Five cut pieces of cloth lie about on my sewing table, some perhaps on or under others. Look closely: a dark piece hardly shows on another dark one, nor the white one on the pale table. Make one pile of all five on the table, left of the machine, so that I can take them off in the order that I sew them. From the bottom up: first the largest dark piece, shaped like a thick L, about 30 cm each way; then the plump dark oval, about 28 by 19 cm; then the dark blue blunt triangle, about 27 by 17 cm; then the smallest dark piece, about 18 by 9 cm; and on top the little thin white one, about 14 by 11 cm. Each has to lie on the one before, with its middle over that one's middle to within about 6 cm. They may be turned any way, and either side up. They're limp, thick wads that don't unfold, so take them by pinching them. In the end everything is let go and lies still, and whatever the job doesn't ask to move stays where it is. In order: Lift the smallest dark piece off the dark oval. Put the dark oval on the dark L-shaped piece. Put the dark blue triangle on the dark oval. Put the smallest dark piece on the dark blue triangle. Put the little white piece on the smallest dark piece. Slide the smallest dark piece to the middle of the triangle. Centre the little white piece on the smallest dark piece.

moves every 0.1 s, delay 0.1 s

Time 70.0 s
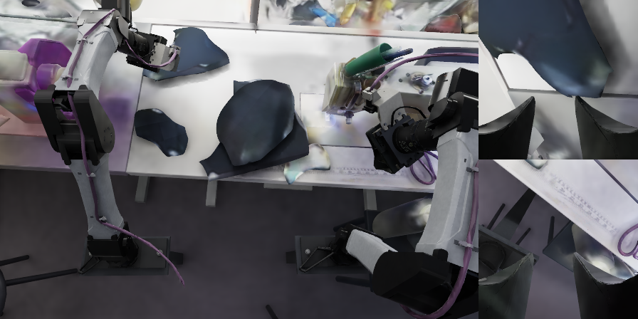C571 R580660305481595525581501558042 L438684394536587533468545417041

L488526505493493527500
L484523506493492528500
L484522505496493523500
L485522505499494517500
L485521503501494511500
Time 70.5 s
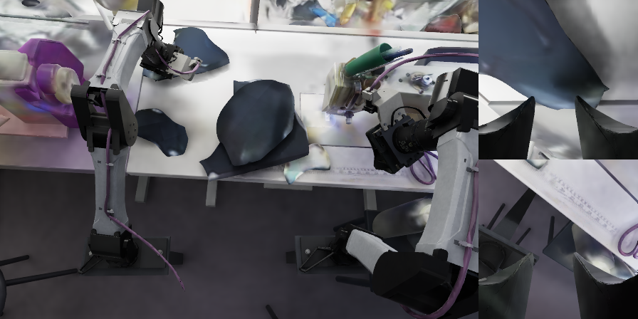C571 R580660305481595525581501558042 L439696396510597524459526413041

L487522500500495507500
L490521494498496505500
L492516492497497504500
L493513491496497503500
L493512491496497503500
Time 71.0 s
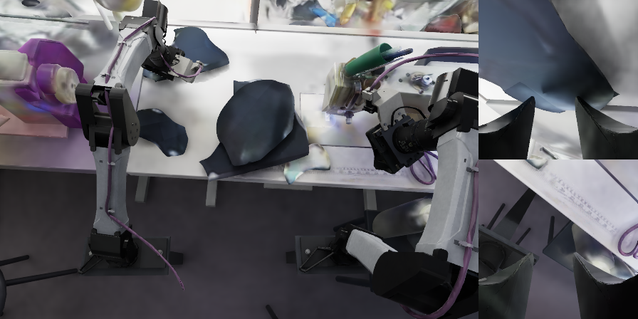C571 R580660305481595525581501558042 L438699398505596528459527413041

L493511491497497503500
L493511491497497503500
L493510491496497502460
L494509492496497502460
L498506497499499500480
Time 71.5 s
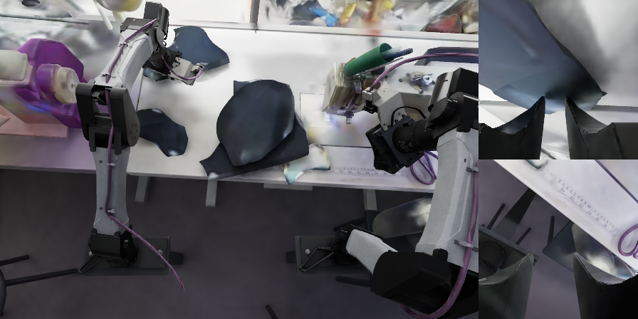C571 R580660305481595525581501558042 L437701397502597526460524412015

L500505499499499499491
L500504499499500500491
L500503499499500500491
L500491497500500499491
L500479495502500499491
L500460494504500499491
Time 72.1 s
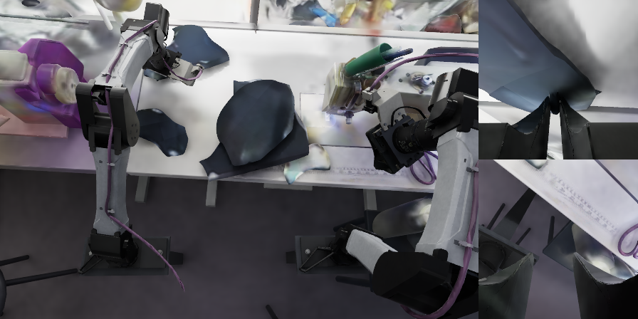C571 R580660305481595525581501558042 L437701396501597526460524412009

L500442493506500499491
L501436496509500499491
L502430503512501499491
L502439506512501499491
L501451508511501499491
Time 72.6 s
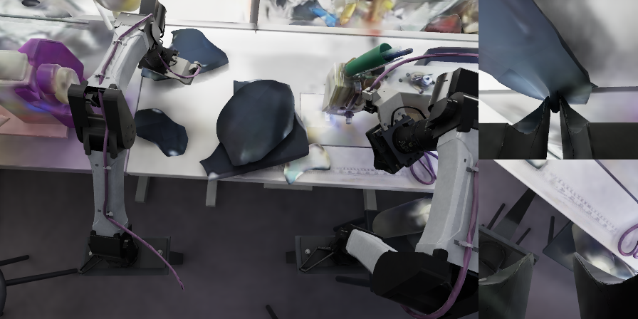C571 R580660305481595525581501558042 L436694391501597523461521410009

L501457511511501499491
L501457511511501499491
L502457511511501499491
L502457511511501499491
L501459510510501499491
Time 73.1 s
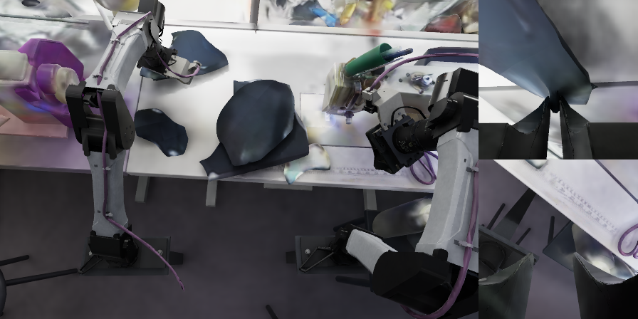C571 R580660305481595525581501558042 L436691391501597524461522410009

L501468507508501500491
L501484503504501500491
hold
L499507501
L500507501
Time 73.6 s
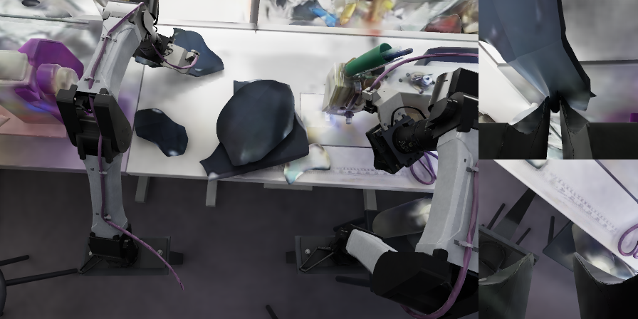C571 R580660305481595525581501558042 L436681393502595533462531413009

L500507501
L500506500
L500507500
L500507500
L500507500
L500506500
L500506500
L505495499502499499491
L511483498505497498491
L520463495510494497491
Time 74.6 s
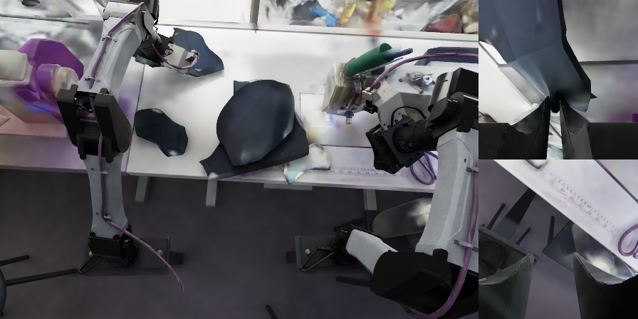C571 R580660305481595525581501558042 L436681394502594533461532413009

L529444490514492495491
L537426487519490494491
L537418486521488493491
L540427483520486490491
L543439482517485488491
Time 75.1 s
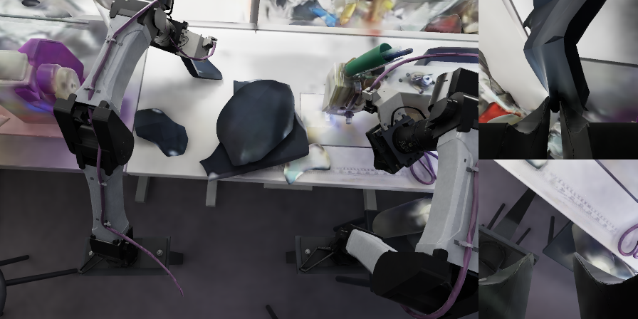C571 R580660305481595525581501558042 L451661393507585552469551420009

L541457481512486486491
L538467482509487485491
L534468485509488484491
L522470487507490487491
L524468486508490487491
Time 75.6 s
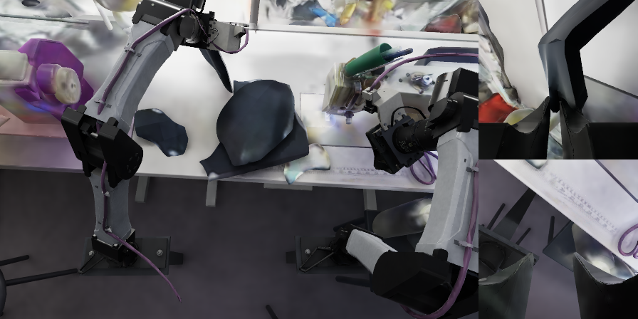C571 R580660305481595525581501558042 L470652389513578561486563423009

L528465487509490486491
L536462486511491484491
L528463487510492486491
L526464487509492486491
L527464486509491485491
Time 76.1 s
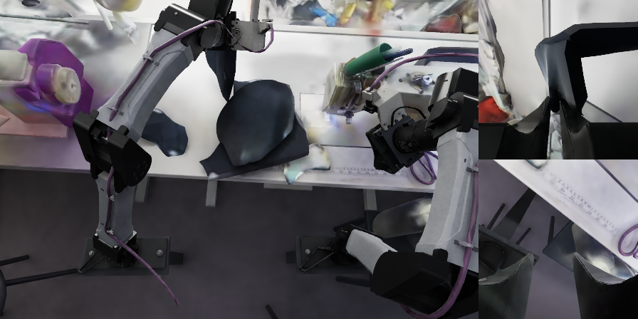C571 R580660305481595525581501558042 L484650385519573566499567426009

L535462486510491483491
L527464487509492486491
L527466487509492485491
L528470487509491484491
L533471485509490482491
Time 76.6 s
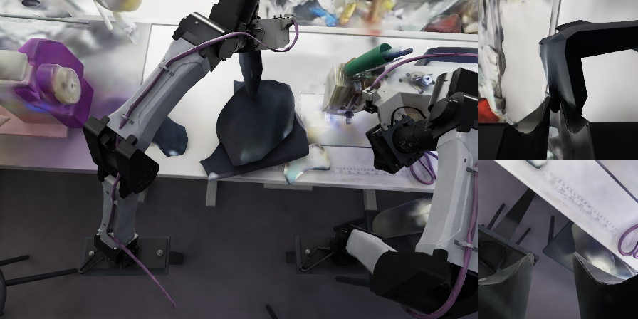C571 R580660305481595525581501558042 L498645381525565572514571431009

L522478485506492487491
L517487479503491489491
L516494475501490490491
L511495477501491491491
L507499470495493497491
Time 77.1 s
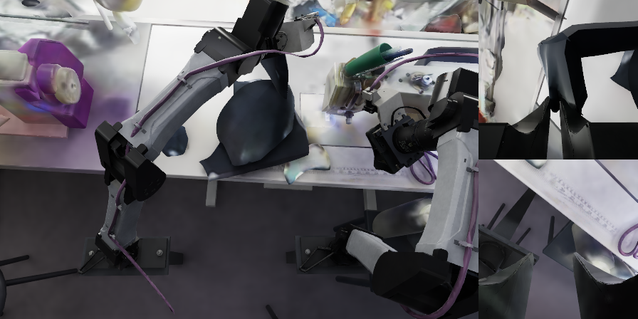C571 R580660305481595525581501558042 L511644376529559576527571435009

L500502466490493502491
L498497472492493502491
L503501476494494501491
L499517474491494504491
L497527472489494506491
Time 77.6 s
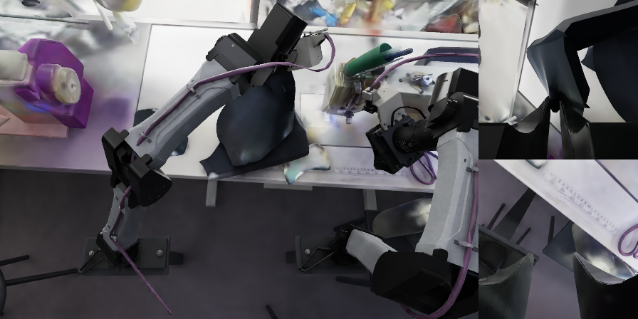C571 R580660305481595525581501558042 L511648363522570568526563426009

L497529470488494506491
L497531468487495507491
L496532467487495507491
L496534467487495507491
L495537465486495508491
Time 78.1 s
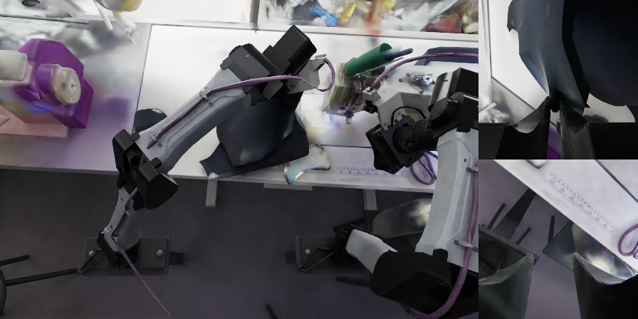C571 R580660305481595525581501558042 L509658351512583555522552418009

L495539464485496509491
L495540463484496509491
L495541462484496509491
L495539462484496508491
L495539463484496508491
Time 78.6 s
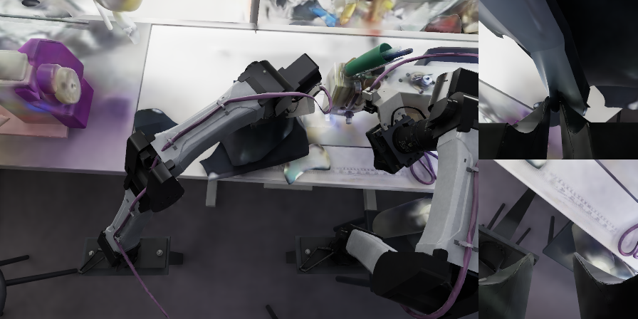C571 R580660305481595525581501558042 L507670338499592540518540410009

L495540463484496508491
L495538468488496508491
L494536470490497507491
L494531475493497506491
L495527479494498505491
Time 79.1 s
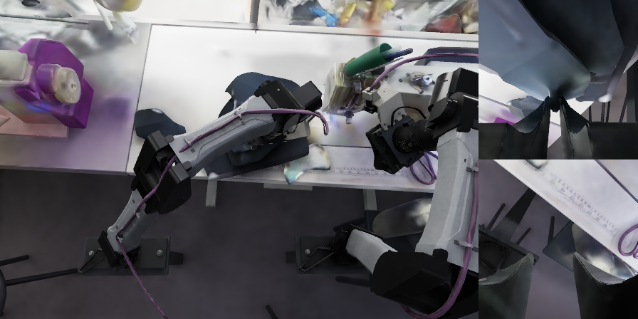C571 R580660305481595525581501558042 L505682327489596526517528405009

L497519484496498503491
L497513488497498502491
L497509491497498502520
L496508492497498502520
L497507492498498502516
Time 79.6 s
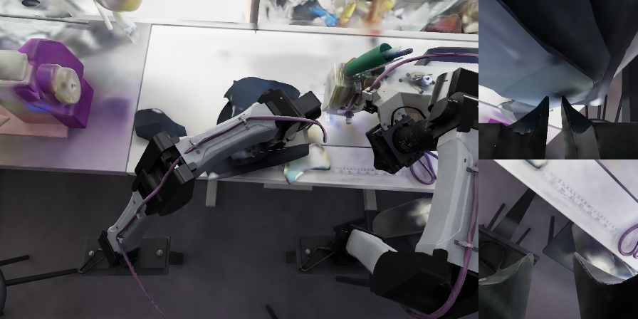C571 R580660305481595525581501558042 L505686325487596524517526405019

L496507493498499502500
L496506493498499502500
L498504496
L500493498500501496500
L500483498502502491500
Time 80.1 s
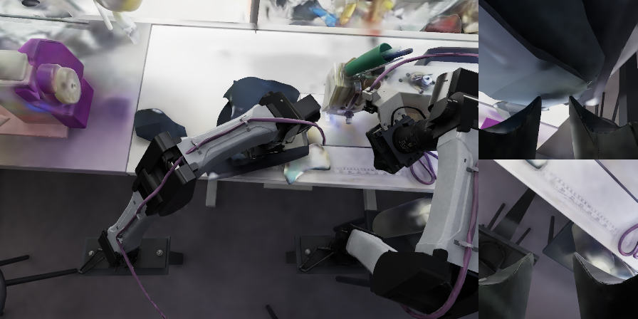C571 R580660305481595525582501558042 L504688323485596522518525405028

L502469498503504485505
L504455497504506481505
L505447498505507478509
L505446499506507478507
L502454499505506482507
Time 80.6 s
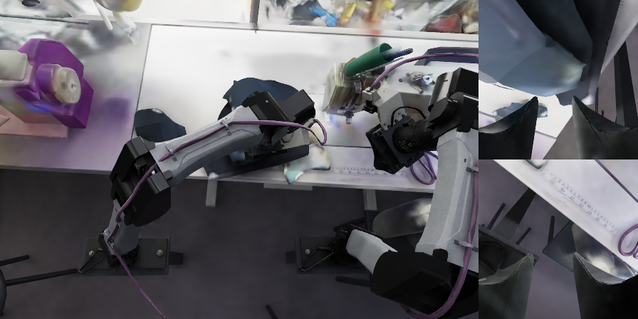C571 R580660305481595525582501558042 L506679321504597525518524405036

L499463501504505485500
L498475502503504490500
L497482503502503494500
L497486503502502496500
L496486504503502497500
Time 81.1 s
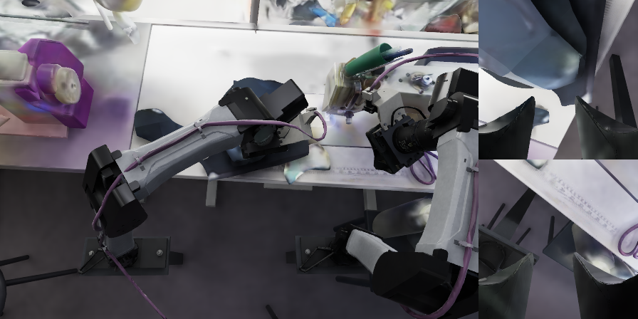C571 R580660305481595525582501558042 L507672320518595526518523404041

L496486505503501497500
L496485505503501497500
L497486504503501497500
L499490503502501497500
L500495501
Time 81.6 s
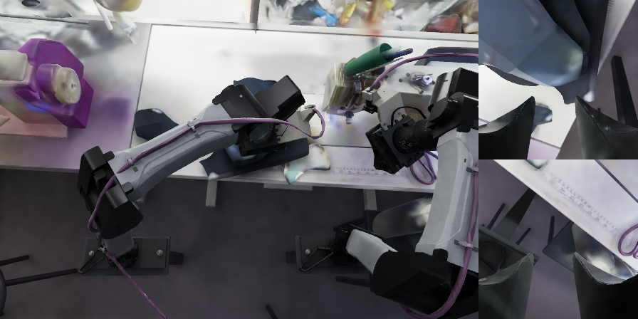C571 R580660305481595525582501558042 L506669321520594527517524404041

hold
L500502500
L500502500
L500502500
hold
L500502500
hold
R489502502499501500500 L489497501500497500500
R478504504499502501500 L477493502500494499500
R466506506499504501500 L466486503501492497500
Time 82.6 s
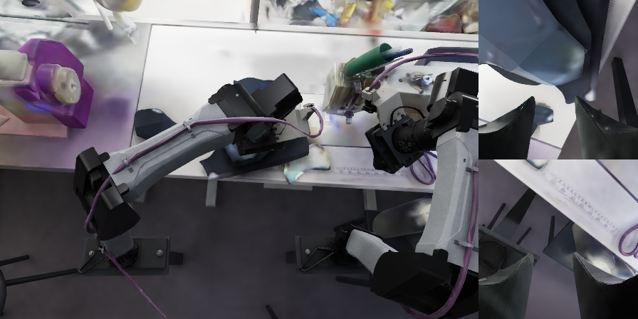C571 R579660306481595524581502558042 L504669321520594527518524404041

R461506506499506502500 L462479503502491495500
R459506505499508502500 L462478502502490494500
R459507505499510502500 L462481502501490495500
R459508504498510502500 L462484502500491496500
R460507504498511502500 L461485501499491496500
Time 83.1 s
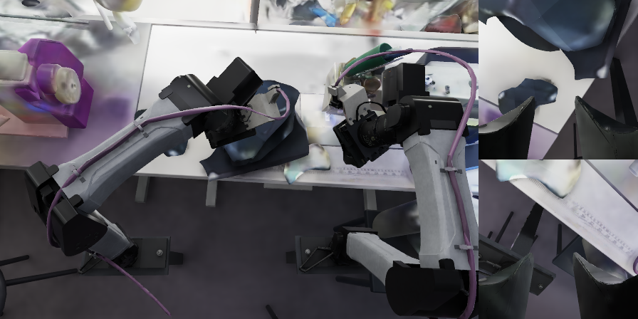C571 R563663309479595525582503557042 L488661324522592532532524408041

R472506503498510501500 L473490498499494498500
R472507504498510501500 L474490498499494498500
R468509505497509501500 L470490498499494497500
R461511506497508501500 L461487500499492497500
R472509504497507501500 L472488499500495498500
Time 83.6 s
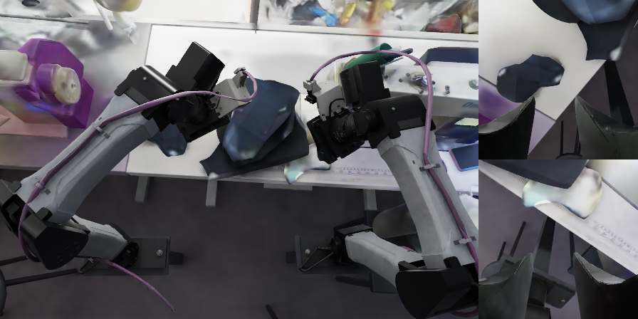C571 R549664312478594526585505552042 L474656326521591534544522413041

R472508505498508501500 L474488499500496498500
R467508507499508501500 L471490499499495497500
R459509508498507501500 L463488500499493497500
R471507506498507500500 L474490498500496498500
R470503509500507501500 L476489499500497497500
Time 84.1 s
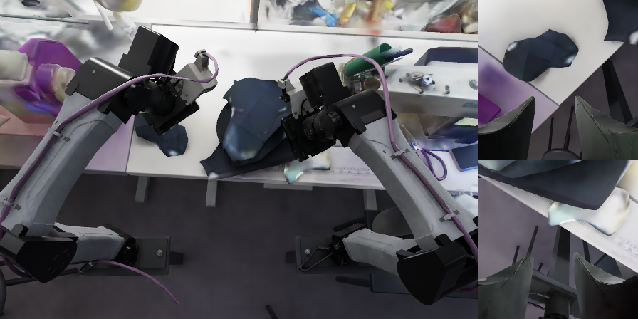C571 R536669313478595523588509547042 L459651327521590538555521419041

R464499512503507502500 L472488500499496497500
R456500514502507502500 L464485501499493496500
R468500511502506501500 L477484502502496497500
R467500511502507502500 L478479504504497496500
R463500512502507502500 L474476504504496495500
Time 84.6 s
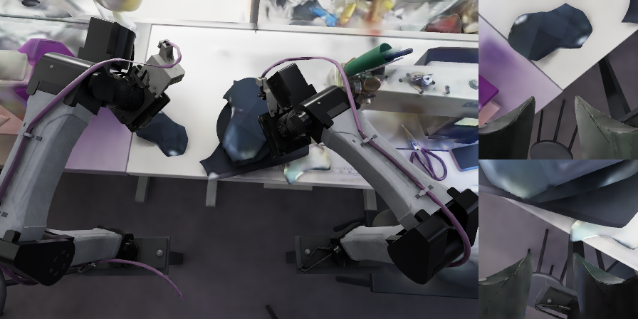C571 R523672316478595523590510542042 L446649327519591537564517425041

R454501514502507502500 L466474506504494495500
R466501511502506502500 L478478505504497496500
R465501511502506502500 L480479506504498497500
R461500512503506502500 L476480505503497496500
R452502513503506503500 L468479507503495496500
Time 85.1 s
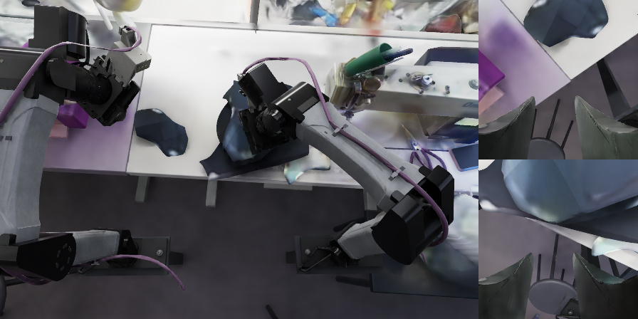C571 R511674319478595524592512537042 L433643328519590540572515432041

R452504512502507502500 L475484508502497497500
R452504512502507502500 L483488508501499497500
R451503513502507503500 L488490508501500497500
R450504512502507503500 L494491507
R450504512502507503500 L499493506
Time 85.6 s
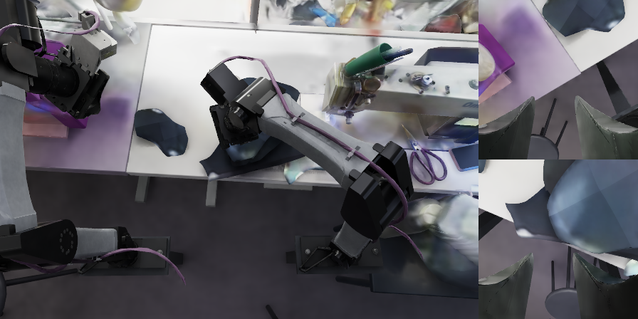C571 R493677323478594525594514532042 L422638330519588543578513438041

R450505512502507503500 L502495505
R451505511502507503500 L501496505
R451506510501507502500 L501496505
R453506508501507502500 L501496504
R466505506502505502500 L501497503
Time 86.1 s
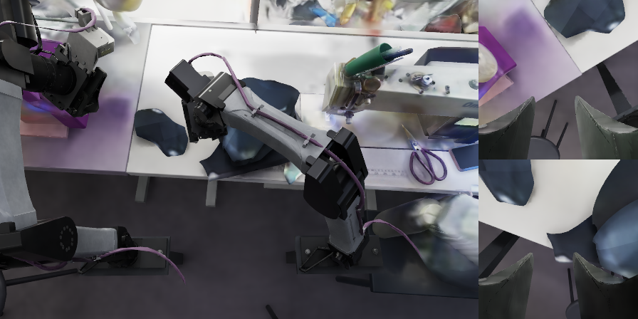C571 R475679328476593526595517525042 L422637330520588543577513438041

R470505505502505501500 L501498502
R471503506502504501500
R468504506502504501500
R472506503501503501500
R476506503502503501500
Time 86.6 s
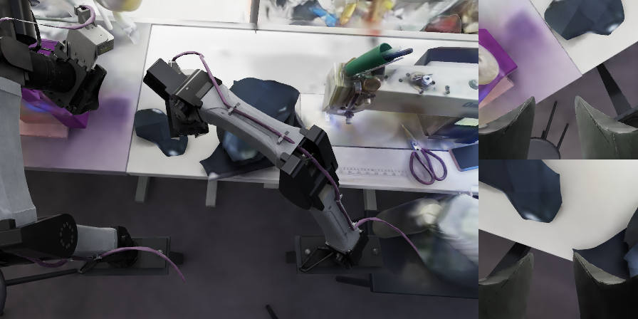C571 R464681330476593527596519521042 L422637331521588543577513437041

R481504502502502500500
R484503501
R484503501502502500500
R484504501
R484505501
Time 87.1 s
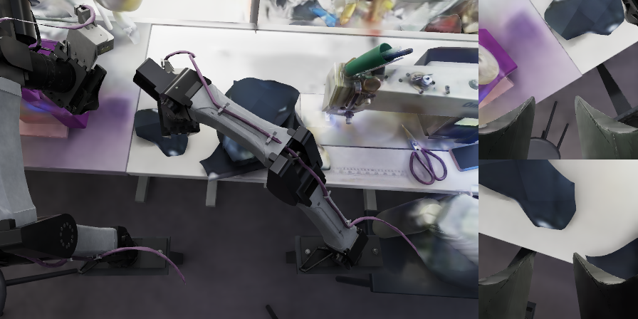C571 R459681331476593528596520518042 L422637331521588543577513437041

R484505501
R487506500
R490505499
R492504499
R492503499
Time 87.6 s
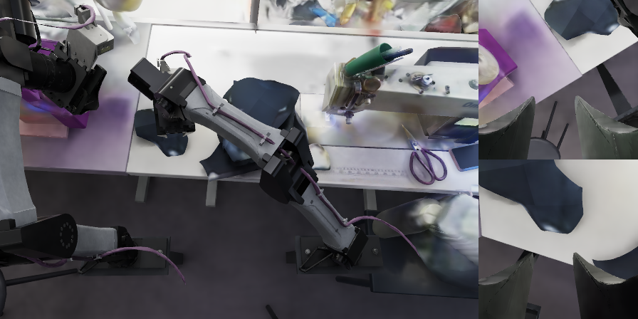C571 R457682332476593528596520518042 L422637331521588543577513437041

R493504499
R493505498
R495504498
R497502500
R498499501
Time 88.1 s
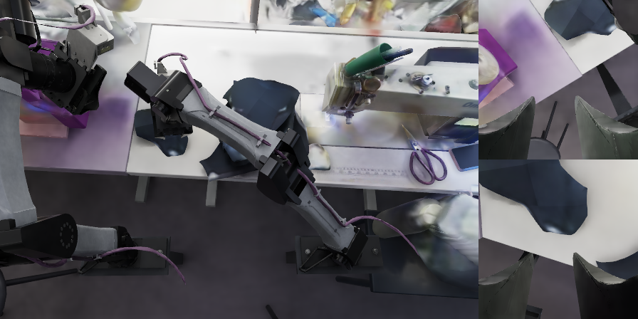C571 R455683331476593529597519518042 L422637331521588543577513437041

R499499502
hold
hold
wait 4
R499511501496501500500
R496522502491502500500
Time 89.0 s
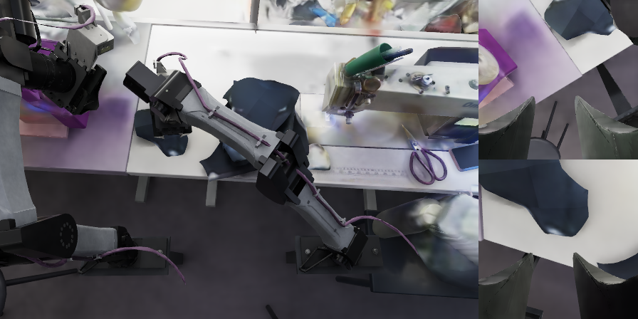C571 R455683332476593529597519518042 L422637331521588543577513437041

R495534503488503501500
R493540503486503503500
R496533505489503504500
R497525505493502505500
R499520502494501502500
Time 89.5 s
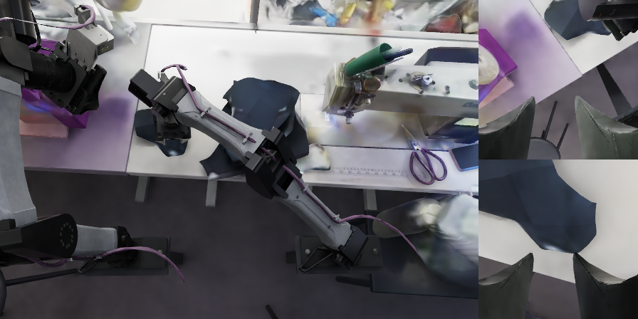C571 R452697333477595520597520513042 L422637331521588543577513437041

R504521497493500498500
R503514499495501498500
R501507501497501500500
R500500503
R500496503499501503500
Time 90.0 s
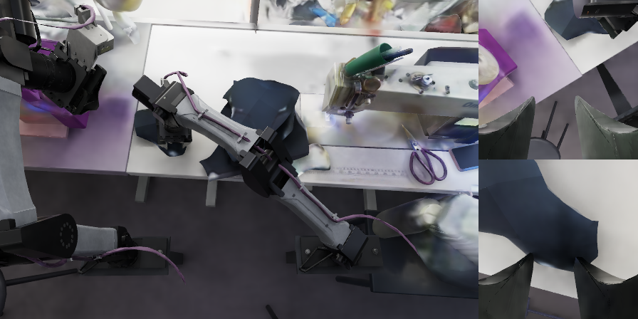C571 R452704332480597515598518512042 L422637331521588543577513437041

R500496503
R501498502
R503497501498500501460
R503497501498500501460
R502497500499500500480
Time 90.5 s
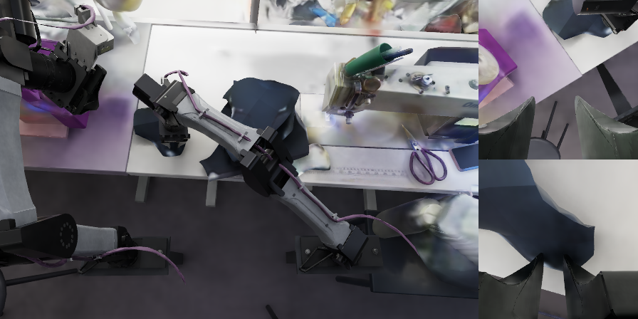C571 R452703333478596515597520511015 L422637331521588543577513437041

R502499500500500500492
R501499499500500500492
R500498499500500500492
R500487499501500501491
R501477498502499502491
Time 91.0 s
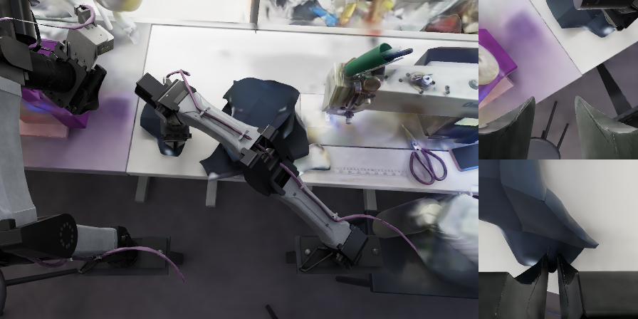C571 R453704333478597514597520511009 L422637331521588543577513437041

R502463498503500504491
R503451498504500506491
R502451498505500507491
R501457499504500506491
R500474500503500504491
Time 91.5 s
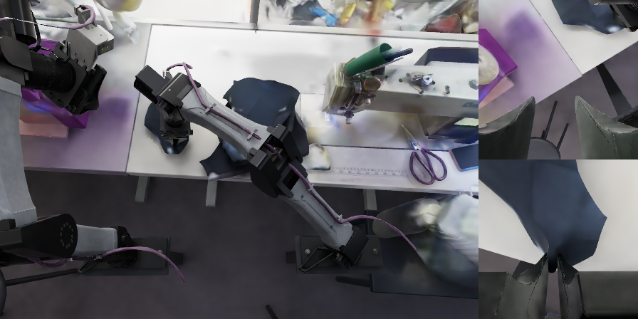C571 R454693331475595516597523511009 L422637331521588543577513437041

R499487500
R499491500
R499491500
R498490501
R498489501
